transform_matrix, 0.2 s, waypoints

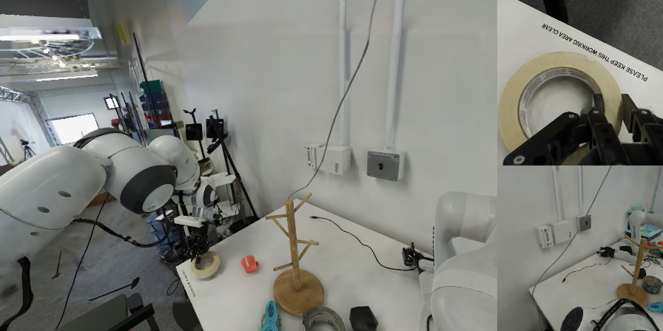R 416 302 37, -46 -27 -84, -50 87 -1, 22. Camera 317 -420 641, 48 81 -32, 82 -55 -15
matrix: -0.735 -0.499 -0.460 0.416 -0.416 0.867 -0.275 0.302 0.536 -0.010 -0.844 0.037; gripper: 0.022

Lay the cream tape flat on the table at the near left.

matrix: -0.712 -0.501 -0.491 0.404 -0.398 0.865 -0.305 0.305 0.578 -0.022 -0.816 0.028; gripper: 0.000
